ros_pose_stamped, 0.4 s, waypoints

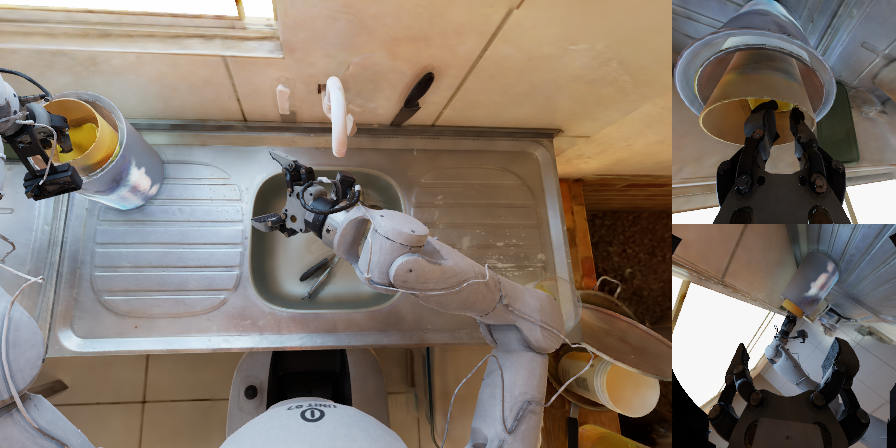R 479 81 279, 53 76 -38, -77 24 -58, 112. L 578 461 224, 17 14 -98, -34 94 7, 15. Camera 284 9 866, 21 -8 -97, -2 -100 8
right_pose: {position: {x: 0.4790, y: 0.0807, z: 0.2787}, orientation: {x: -0.610, y: 0.563, z: 0.078, w: 0.552}}
right_gripper: {position: 0.1120}
left_pose: {position: {x: 0.5779, y: 0.4608, z: 0.2238}, orientation: {x: -0.168, y: 0.980, z: 0.053, w: 0.094}}
left_gripper: {position: 0.0152}

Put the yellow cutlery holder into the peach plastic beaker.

right_pose: {position: {x: 0.4786, y: 0.0810, z: 0.2788}, orientation: {x: -0.611, y: 0.561, z: 0.077, w: 0.553}}
right_gripper: {position: 0.1118}
left_pose: {position: {x: 0.5697, y: 0.4997, z: 0.2869}, orientation: {x: -0.168, y: 0.969, z: 0.061, w: 0.167}}
left_gripper: {position: 0.0857}
